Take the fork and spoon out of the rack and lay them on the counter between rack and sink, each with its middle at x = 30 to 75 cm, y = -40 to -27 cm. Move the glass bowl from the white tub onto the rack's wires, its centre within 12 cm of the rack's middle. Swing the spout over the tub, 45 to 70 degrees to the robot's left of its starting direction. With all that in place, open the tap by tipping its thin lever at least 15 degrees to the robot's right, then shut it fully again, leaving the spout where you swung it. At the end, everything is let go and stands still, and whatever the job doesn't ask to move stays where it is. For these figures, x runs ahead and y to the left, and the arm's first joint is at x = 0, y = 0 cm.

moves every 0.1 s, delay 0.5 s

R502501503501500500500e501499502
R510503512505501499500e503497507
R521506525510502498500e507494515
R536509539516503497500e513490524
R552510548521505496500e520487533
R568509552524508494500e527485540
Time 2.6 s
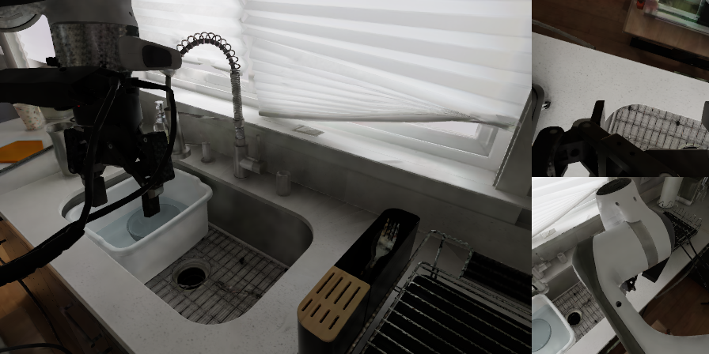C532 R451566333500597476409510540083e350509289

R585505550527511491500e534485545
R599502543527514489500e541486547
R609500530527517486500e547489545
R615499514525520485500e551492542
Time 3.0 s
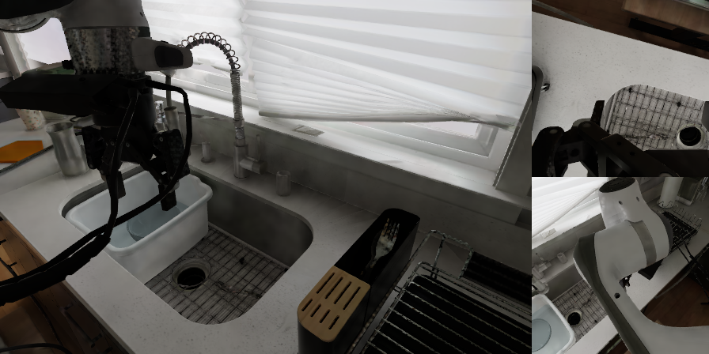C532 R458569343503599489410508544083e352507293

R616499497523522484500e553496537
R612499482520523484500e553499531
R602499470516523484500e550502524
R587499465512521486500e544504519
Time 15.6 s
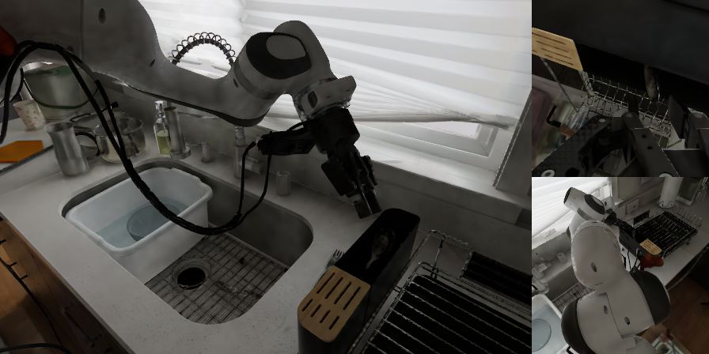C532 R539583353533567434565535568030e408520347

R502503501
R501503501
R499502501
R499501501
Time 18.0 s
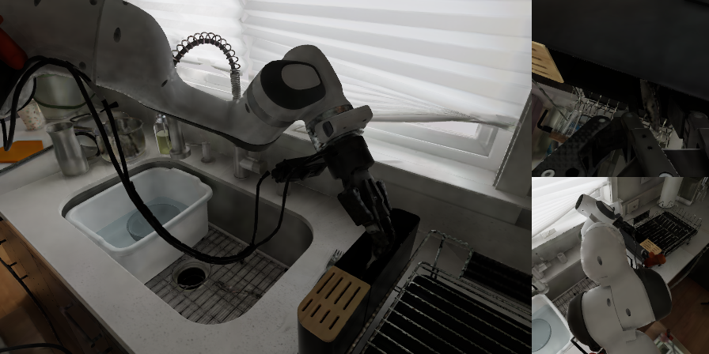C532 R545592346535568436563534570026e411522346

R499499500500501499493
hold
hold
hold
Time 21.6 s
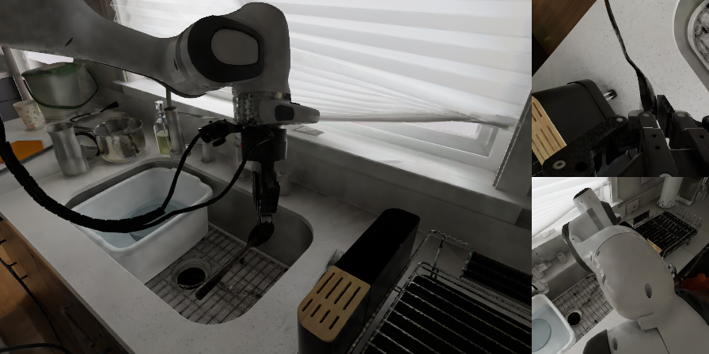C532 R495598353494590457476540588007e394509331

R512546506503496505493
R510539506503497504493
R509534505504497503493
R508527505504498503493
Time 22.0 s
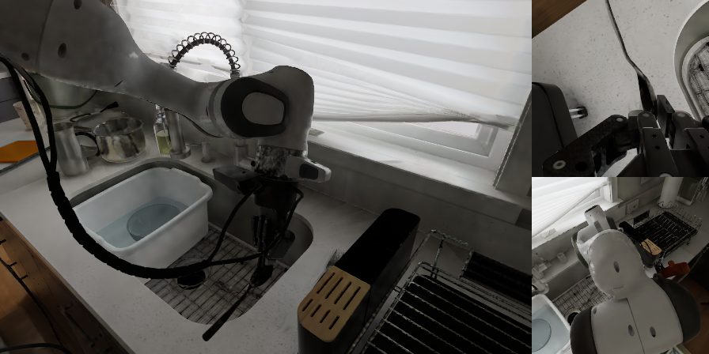C532 R495618350482588456457534584007e403514339

R508522505504498502493
R507515505504498502493
R506509505504499502493
R506506505504499501521
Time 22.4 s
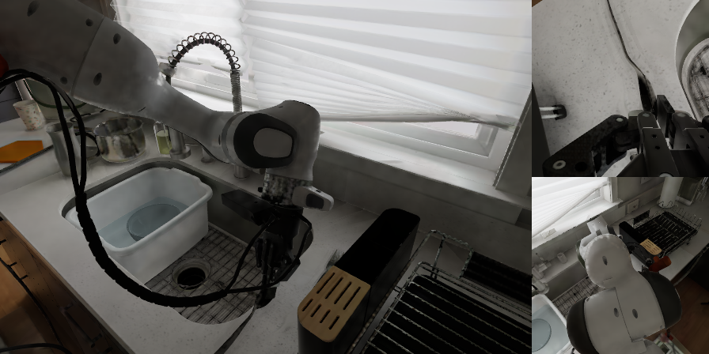C532 R496630351480587455454533582007e408518343

R506504505504499501521
R506504505504499501519
R506504505504499501510
R505503504503499501500
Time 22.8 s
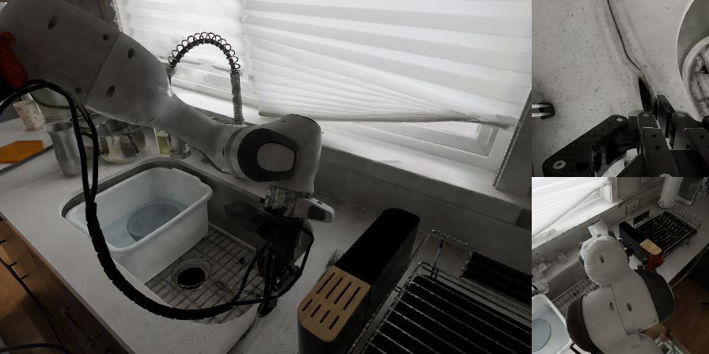C532 R496634351480587454452532582007e409520345

R505502502
R504501502
R503501502
R501501501
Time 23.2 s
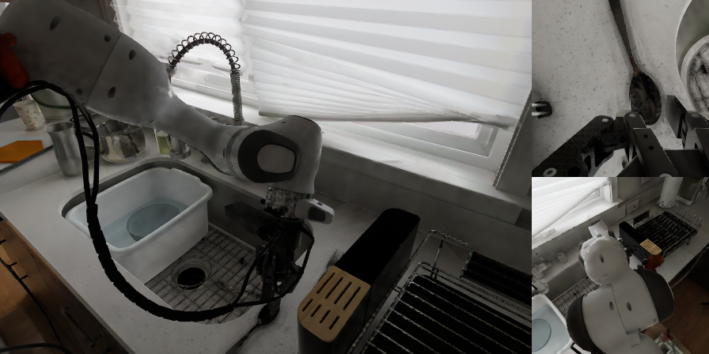C532 R497635351480587456452530582028e410520345

hold
hold
hold
hold
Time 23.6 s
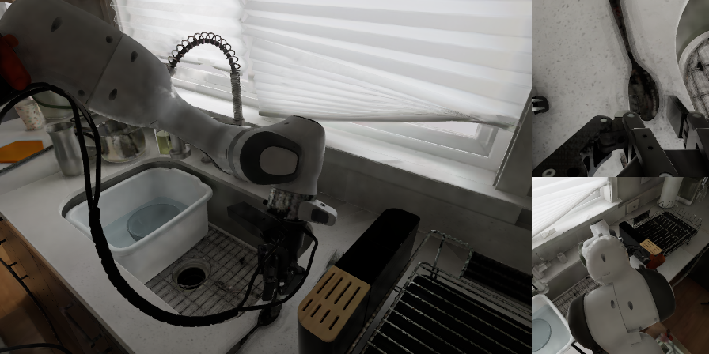C532 R498635352480588458451528583028e411521345

hold
hold
hold
R497488501
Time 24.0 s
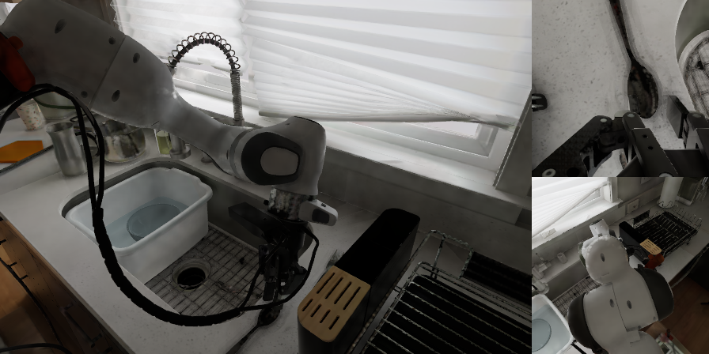C532 R498636352480588457451529582028e410521345

R495477503
R485457509
R475441514
R454445524506507497506
R437456530512514493506
R421474533516519491512
R410488534519520491507
R406497535520521490512
R405500536521521490506
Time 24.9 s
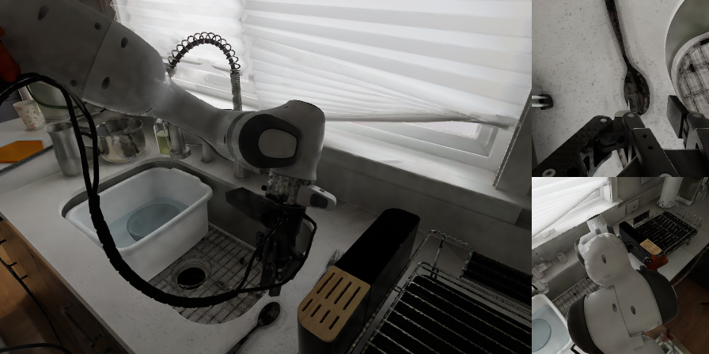C532 R495624357479589459452527583028e406517341

R405502537520521491508
R407502538518520492500
R409502540512518495500
R412503541507516499500
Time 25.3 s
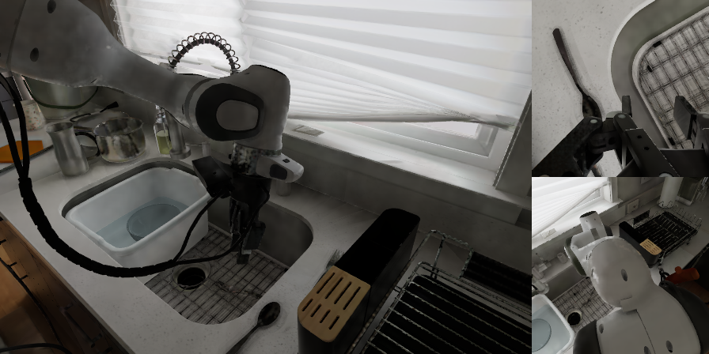C532 R476617369481596477470516594042e392508330

R416505544504514501500
R422506546502514503500
R426508547501513503500
R428508548500513504500
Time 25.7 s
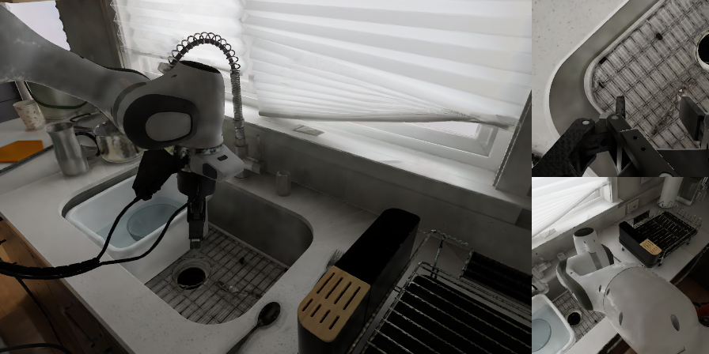C532 R452618383486599497488502599050e378503316

R432512550499514504500
R435516553499514504500
R444524558499512503500
R452529563498509502500
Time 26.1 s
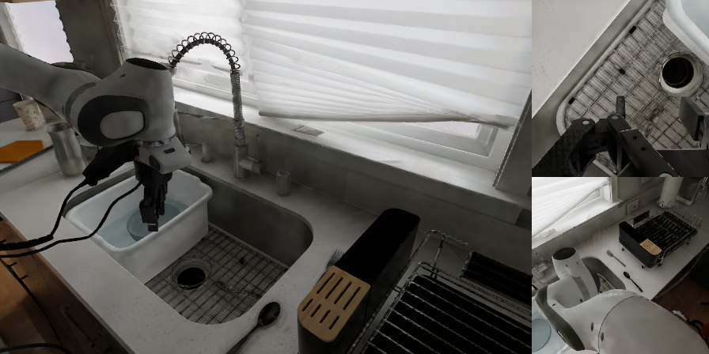C532 R429618398484599501500499600050e372502312

R465534563498506502500
R474538563498504502500
R482538558498503501500
R487537553498503501500
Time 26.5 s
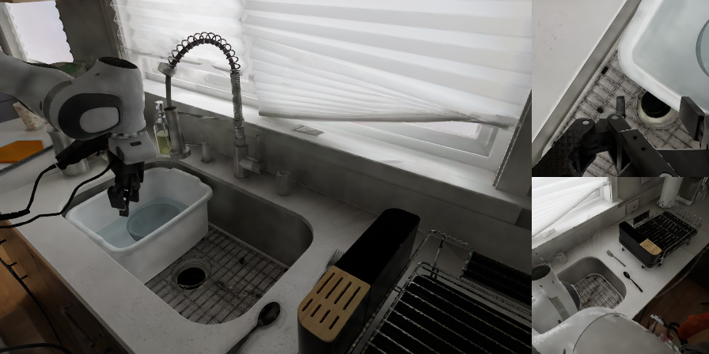C532 R409621414480598504511498599050e372503318

R489531544499503501500
R491526537
R493519528
R494514521
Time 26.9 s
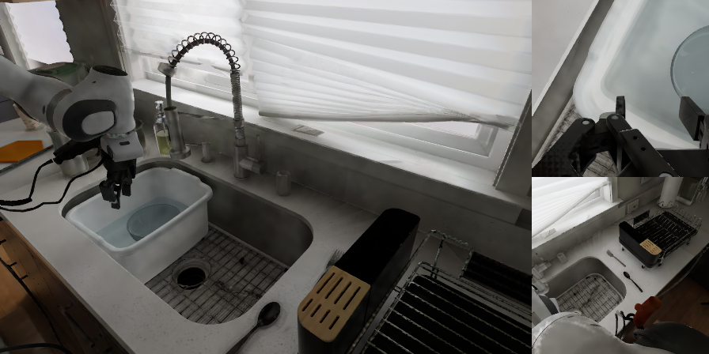C532 R399629431480598504514499599050e376505331

R495508514
R496505508
R496503504
R496502501
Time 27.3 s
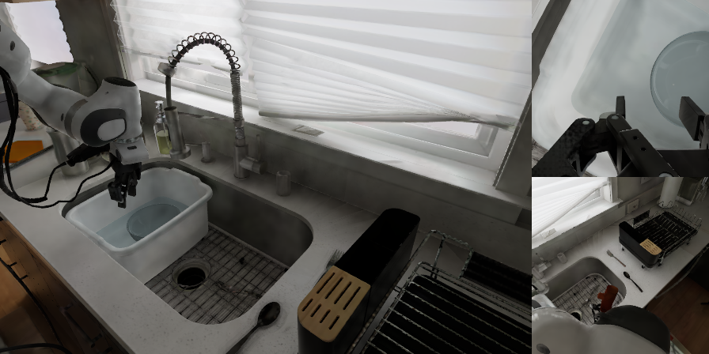C532 R397637443479598504515499599050e380509343

R496502500
R497502500
R499502500
R501502499
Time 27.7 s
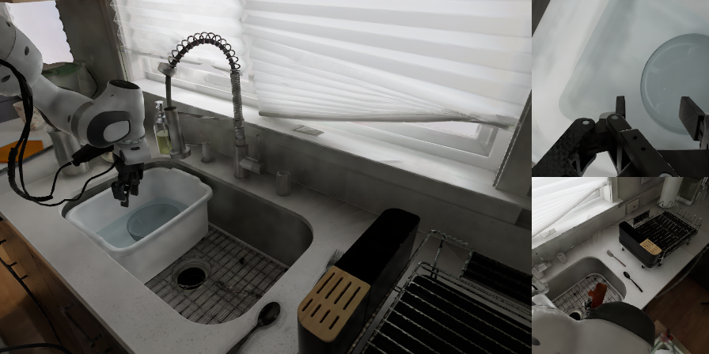C532 R397639446478598504515499599050e381510347

R502502499
R503501498
R502500498
R502500498
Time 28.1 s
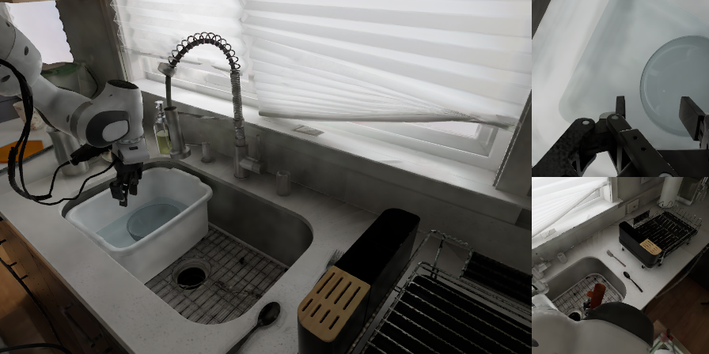C532 R395639446478598504517499599050e381511347

hold
hold
hold
hold
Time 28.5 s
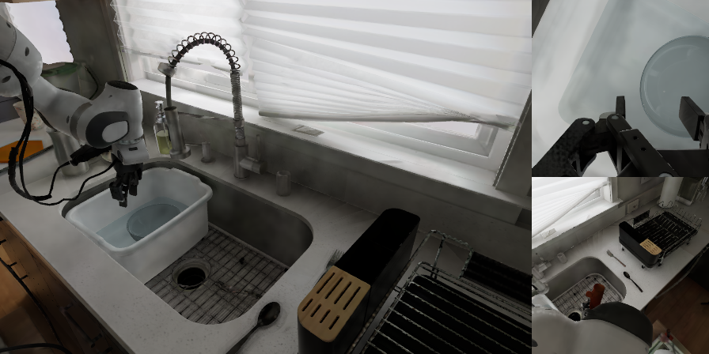C532 R395639446479598504517500599050e381511347

R500510502
R500521504
R500540508
R500557512
R500566513
R501569515
R501564514
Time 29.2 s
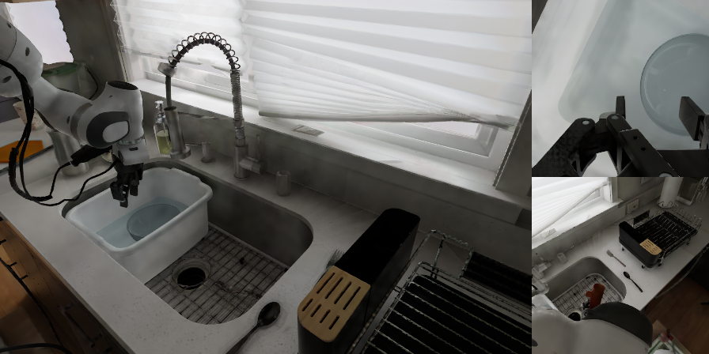C532 R396640447479598504517499599050e382512349

R501558514
R501550512
R501544510
R500536509
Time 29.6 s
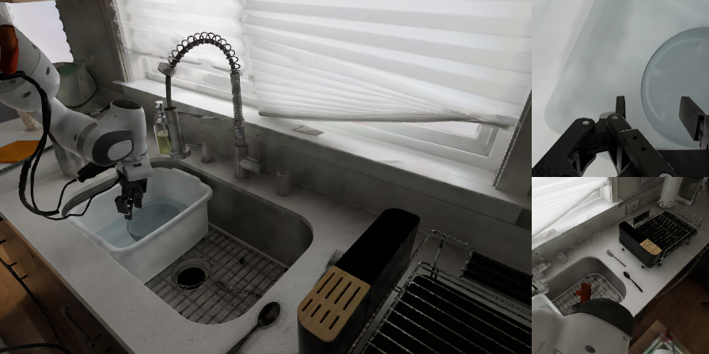C532 R396657448480598504518500598050e385517357

R499531508
R499524508501498502495
R498519508501498502495
R498511508
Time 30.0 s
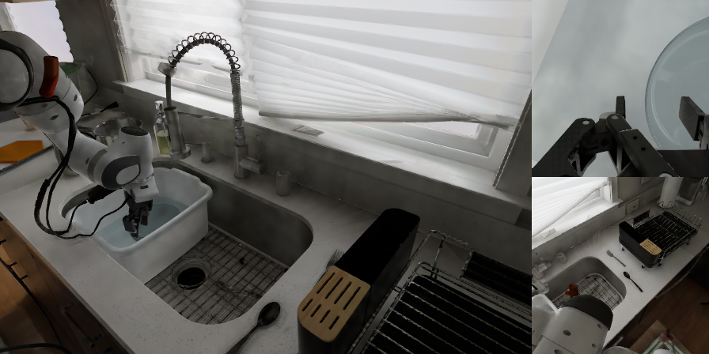C532 R396673449481598503518501598050e388526367

R499506507
R499502506
R499501506
R499501505501499502460
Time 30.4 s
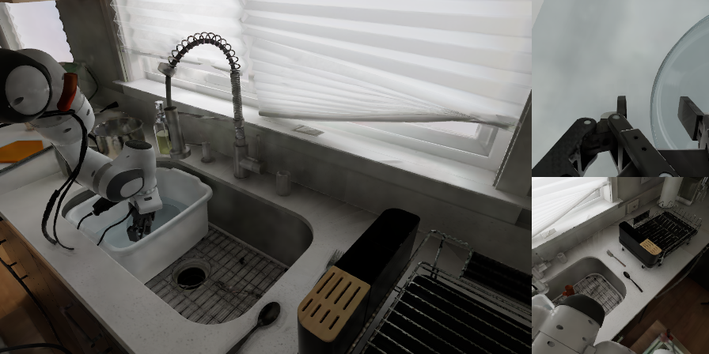C532 R396682449481598502518501598044e390531372

R499501504501499502460
R499501504501499502460
R499501502501500502468
R498501500500500501477
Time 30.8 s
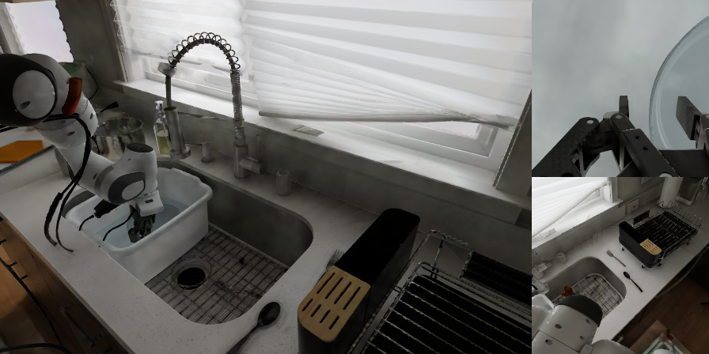C532 R396683450481598503518501598045e390532373

R498502498499500501481
R499503496499500501482
R499503496499501501482
R499503496
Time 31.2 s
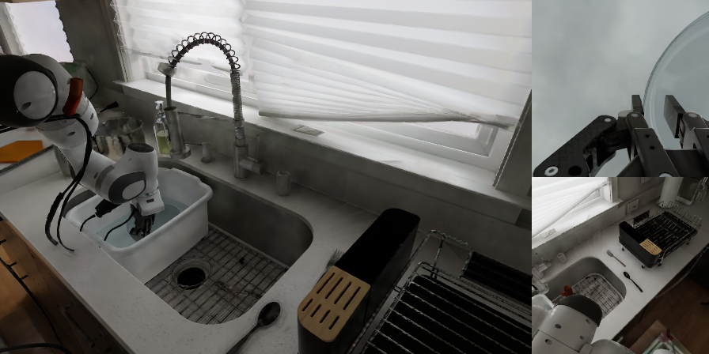C532 R396683452480598504516499599019e390532373

R499503496
R499503496
R499503496
R499503496
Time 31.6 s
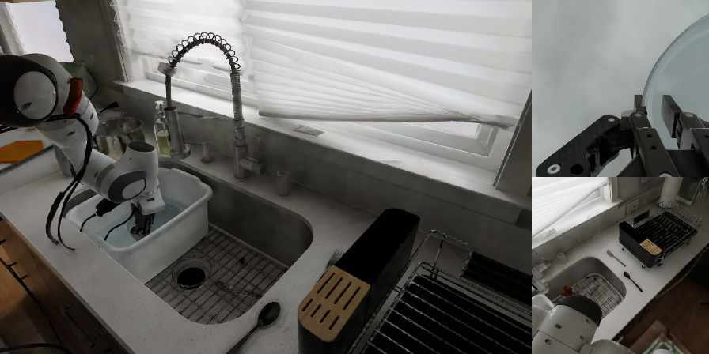C532 R396682452480598504516499599018e390532373

R499503496
R499503496
R499503496
R499503496
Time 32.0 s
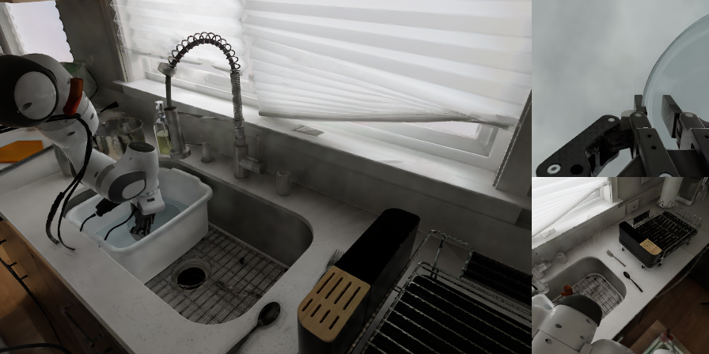C532 R396682452479598505517499599018e390532373

R499503496
R499503496
R499503496
R499503496
R499503496
R499503496
R499503496
R499503496
R499493495
R499482495
R498468494
R498455494
R497442493503501499490
R497433491506502498485
R495421485513503496488
R493412479518504495492
R493407478523504493495
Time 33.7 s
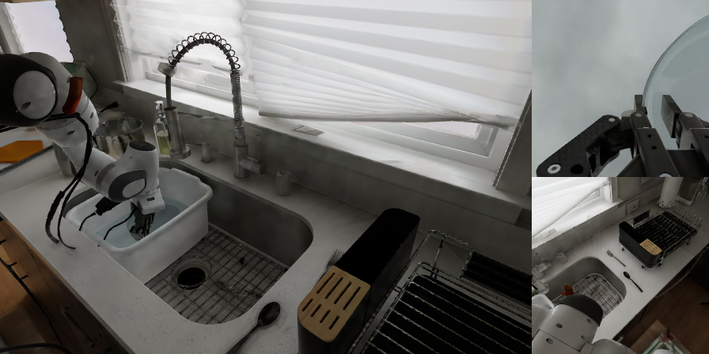C532 R396680452478598504516500599016e390530371

R495400480526504491495
R497402481525503491495
R499407481524503490495
R501417484521503491495
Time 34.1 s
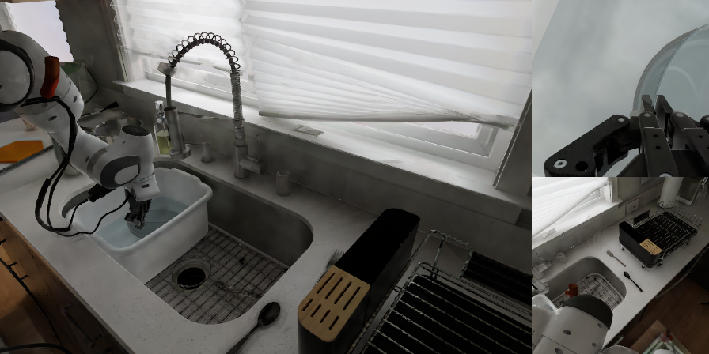C532 R394665451478597511520493598005e386521362

R502425486520503491495
R503435490517502492495
R503442493515501492495
R502451496513501493495
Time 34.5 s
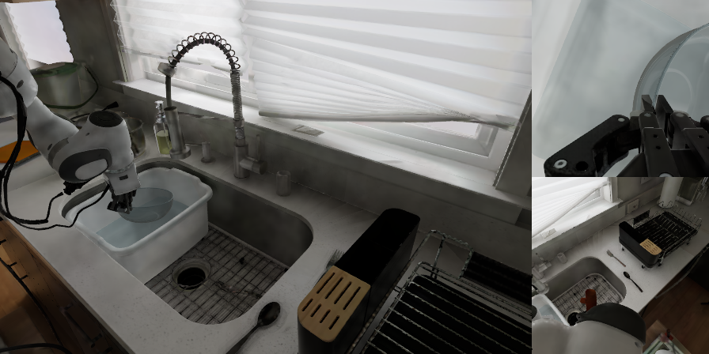C532 R391644447483593532524473593005e379510345

R502457499511501493495
R503464501509500494495
R504468503508500495495
R504471504507500495495
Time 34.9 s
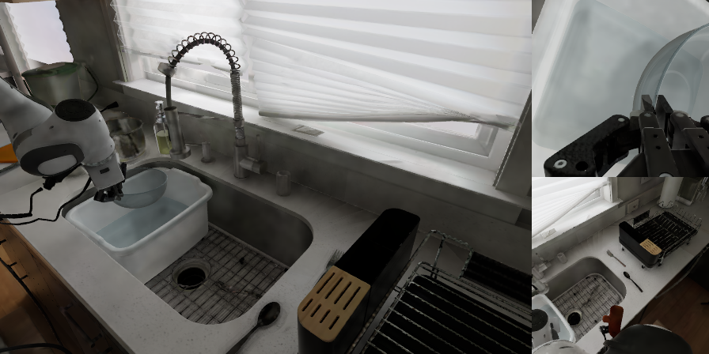C532 R390631443487589544525460588005e372504331

R504472505507500495495
R504472505507500495495
R504472505507500495495
R503474504506500496495
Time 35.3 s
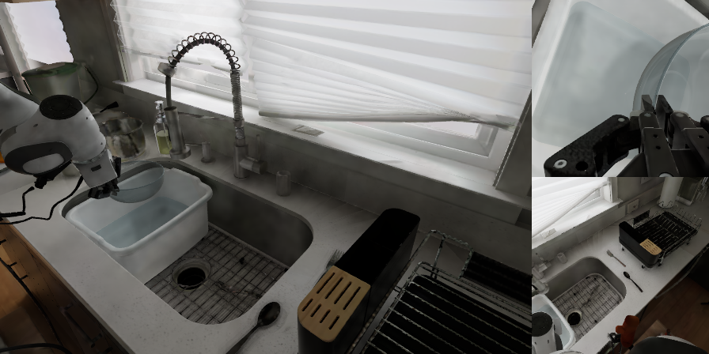C532 R390628442488588547525457587005e369503326

R502479502505500497495
R502487501503500499495
R502495500
R502501500
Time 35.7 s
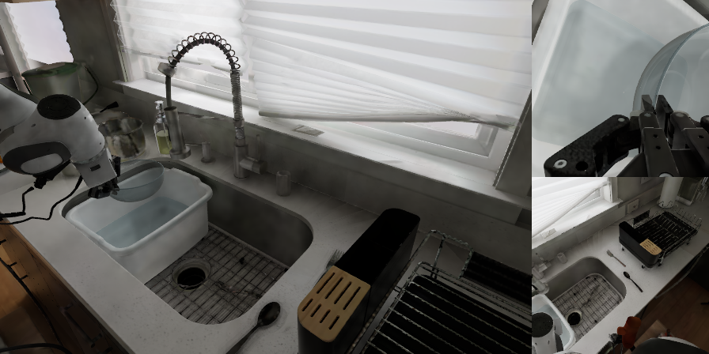C532 R390626443490587549524455586005e369503325

R501504501
R500504501
R499504502
R499503503
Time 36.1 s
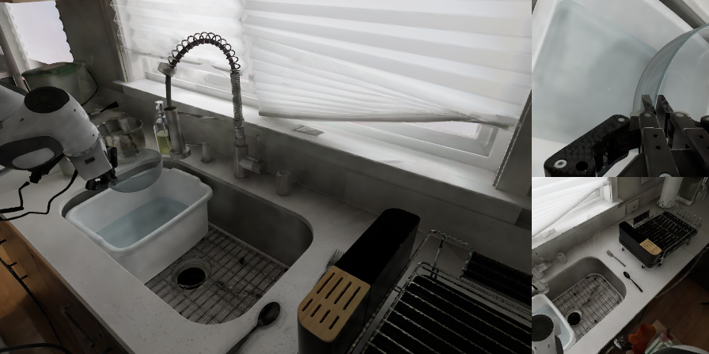C532 R391620443492584553523450583005e367503321

R499503503
R500502503
R500501503
R500500504
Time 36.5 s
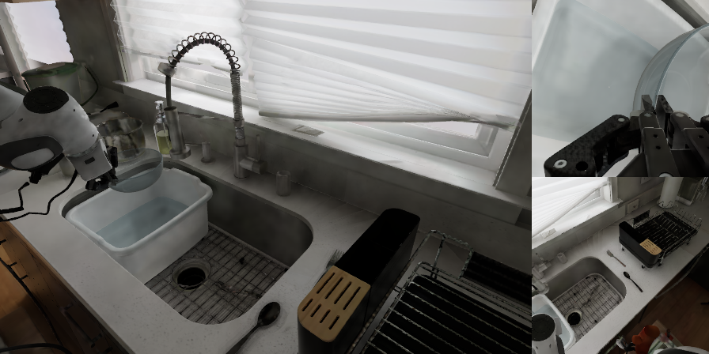C532 R391620442492585553523450584005e367503320

R500499504
R500498503
R500499502
hold
hold
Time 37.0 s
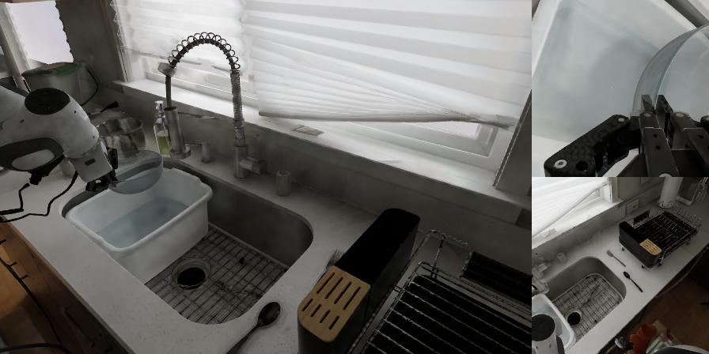C532 R391621442492585552523451584005e367503321

hold
hold
R507500494500502500495
R513500489
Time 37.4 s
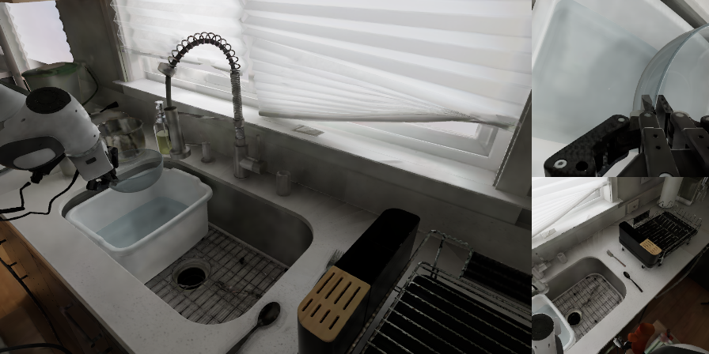C532 R391621443492585552523450584005e368503321

R529499476500505500495
R543499463499508499495
R556498449499510499495
R563495439500511499495
R566493434500512499495
R565493432500512500495
R563493432500512500495
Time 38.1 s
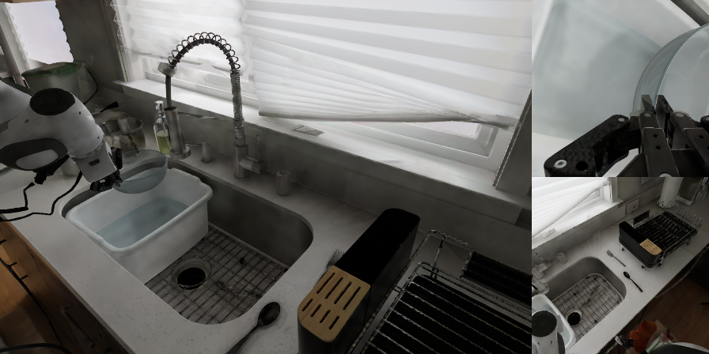C532 R397621441494585553527451583005e368503320

R562493433500511499495
R562493434500511499495
R562493435500511499495
R559484437500511500495
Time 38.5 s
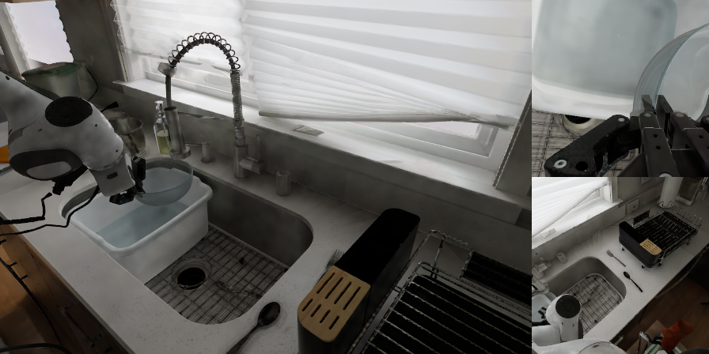C532 R419621425501585553538451578005e367502314

R557475439499511500495
R550458444499510500495
R545443449500509500495
R540432453500510500495
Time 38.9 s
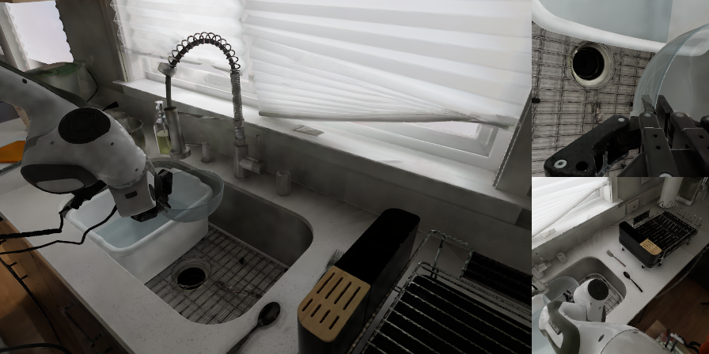C532 R440620407508585553548450572005e365503308

R536428454500510500495
R535427454499510500495
R534429454499510501495
R536431454498510502495
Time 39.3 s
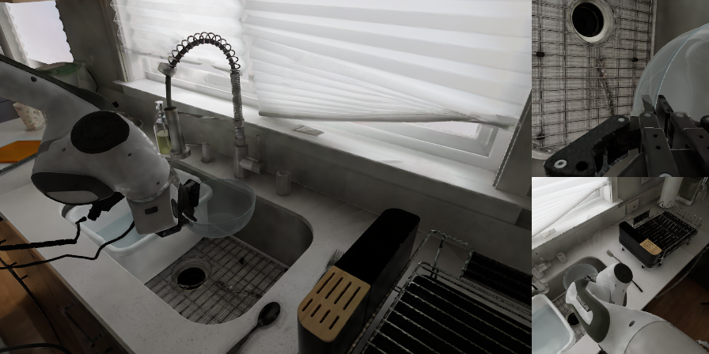C532 R458612390514585551555451568005e360504305

R537433455498511502495
R543439453497511502495
R548445452497512502495
R558458450497515503495
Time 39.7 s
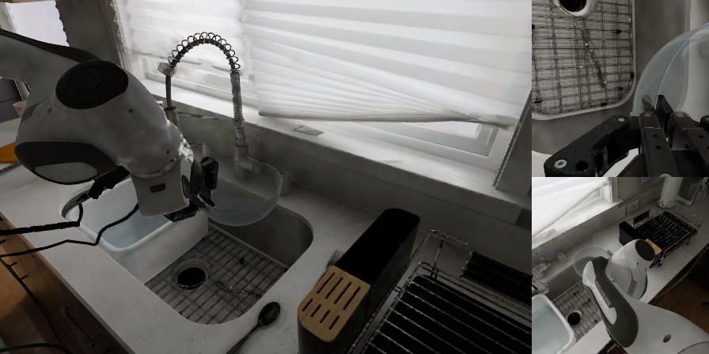C532 R471590377519584551559448562005e352505302

R567469449497519504495
R575484449497521504495
R580495450496522505495
R583502451496522505495
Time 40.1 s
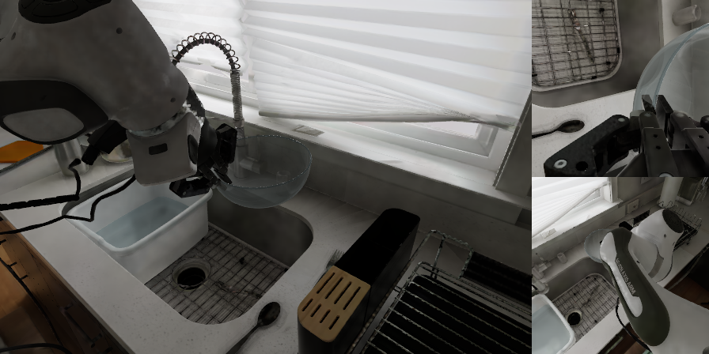C532 R482570363524583551563447556005e351505303

R585504451497522504495
R587504451497523503495
R588503451498523502495
R588501452498523502495
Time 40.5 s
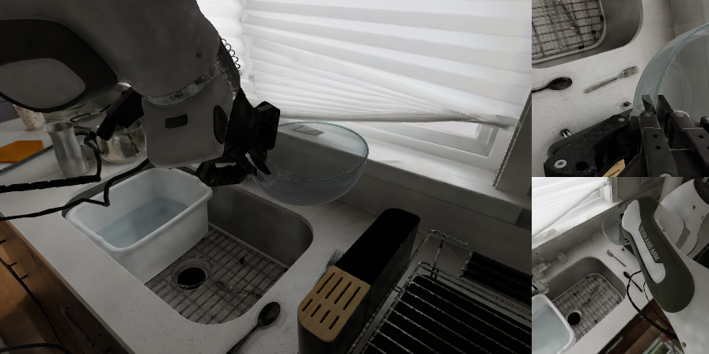C532 R500560347532582546572447544005e360504306

R589501452499523502495
R588508454499524502495
R586516456500524501495
R568539468500518501495
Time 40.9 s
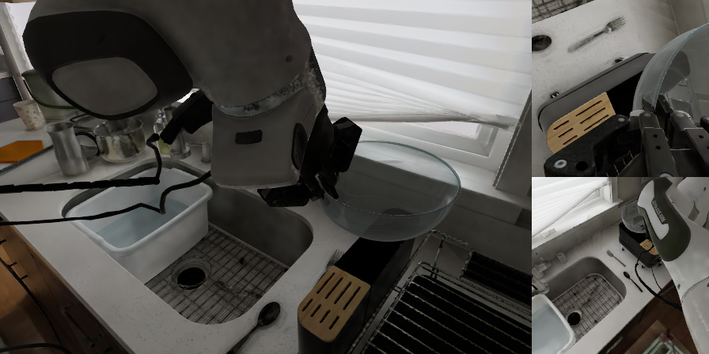C532 R522561332539584538581449530005e377503311

R551557479500512501495
R531568490500507501495
R518570495500505501495
R510563498
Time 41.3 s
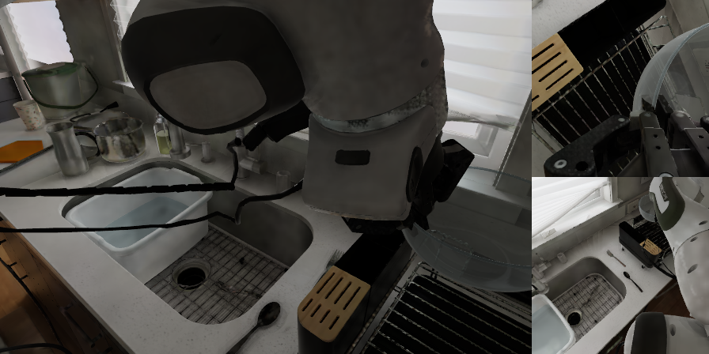C532 R544561317545585528586450513005e394507314

R504558499
R501550500
R499544501
R499537500
